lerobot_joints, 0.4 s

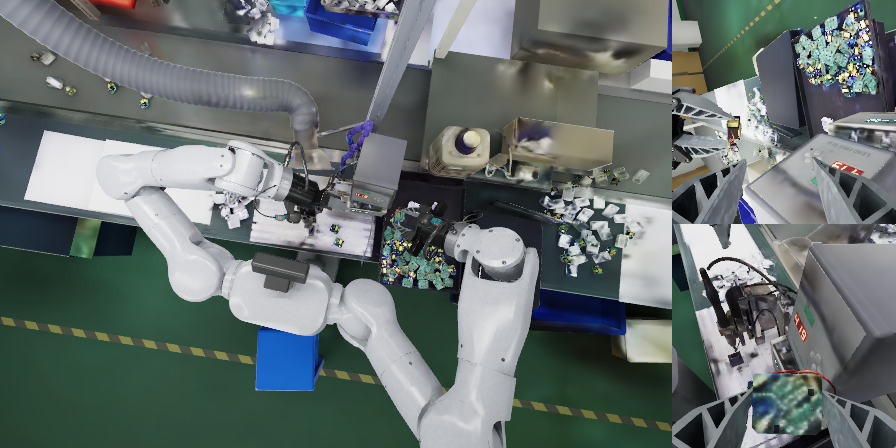R joints -56 57 56 -123 91 2 72, 241 -236 468, 24 65 -72, 94 -34 1, 37. L joints -7 -38 -23 -130 -20 -14 -51, 238 -84 485, -1 -84 -55, 13 54 -83, 40. Camera 124 -97 1142, 10 2 -100, 23 -97 0
{"right_j1.pos": -55.8, "right_j2.pos": 57.4, "right_j3.pos": 56.3, "right_j4.pos": -123.2, "right_j5.pos": 91.5, "right_j6.pos": 1.9, "right_j7.pos": 71.9, "right_grip.pos": 45, "left_j1.pos": -6.7, "left_j2.pos": -37.7, "left_j3.pos": -23.5, "left_j4.pos": -130.2, "left_j5.pos": -20.4, "left_j6.pos": -13.5, "left_j7.pos": -51.0, "left_grip.pos": 48}

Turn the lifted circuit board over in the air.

{"right_j1.pos": -59.5, "right_j2.pos": 50.5, "right_j3.pos": 71.5, "right_j4.pos": -130.4, "right_j5.pos": 94.2, "right_j6.pos": 0.8, "right_j7.pos": 64.4, "right_grip.pos": 27, "left_j1.pos": -6.7, "left_j2.pos": -37.7, "left_j3.pos": -23.5, "left_j4.pos": -130.2, "left_j5.pos": -20.4, "left_j6.pos": -13.5, "left_j7.pos": -51.0, "left_grip.pos": 48}
